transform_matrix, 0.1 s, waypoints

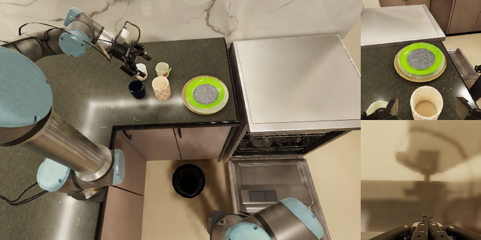R -70 -648 112, 72 26 -64, -34 94 0, 0. L 502 205 1045, 11 -69 -72, -99 -16 0, 87. Camera 33 -155 1662, 40 21 -89, 33 -94 -7
right matrix: -0.605 -0.344 0.718 -0.070 -0.224 0.939 0.261 -0.648 -0.764 -0.003 -0.645 0.112; gripper: 0.000
left matrix: 0.114 -0.987 0.113 0.502 -0.708 -0.161 -0.688 0.205 0.697 -0.002 -0.717 1.045; gripper: 0.087

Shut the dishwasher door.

right matrix: -0.602 -0.342 0.722 -0.053 -0.220 0.940 0.261 -0.643 -0.767 -0.002 -0.641 0.097
left matrix: 0.117 -0.987 0.114 0.502 -0.705 -0.163 -0.690 0.205 0.699 0.000 -0.715 1.045; gripper: 0.088
